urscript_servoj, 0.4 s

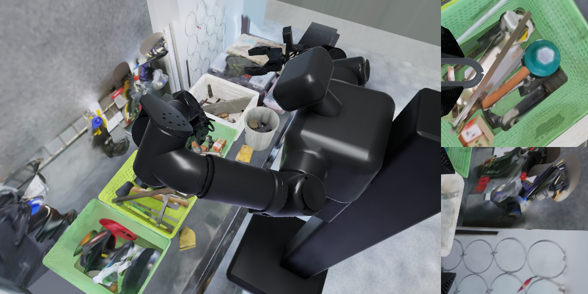R joints 26 -8 -51 -160 -33 56 36, 374 -326 283, 93 28 -24, 28 -96 0, 103. L joints 50 155 46 -116 155 28 37, 394 46 142, 19 -13 -97, -53 -85 0, 34. Camera 28 504 998, 26 -48 -83, -88 -48 0
servoj([0.4490, -0.1407, -0.8842, -2.7876, -0.5710, 0.9796, 0.6332]) # right
rq_move(0) # right
servoj([0.8759, 2.6987, 0.8112, -2.0259, 2.7073, 0.4812, 0.6426]) # left
rq_move(172) # left

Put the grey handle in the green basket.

servoj([1.0947, 2.8350, 0.7813, -1.8354, 2.6044, 0.3925, 0.5907]) # left
rq_move(255) # left
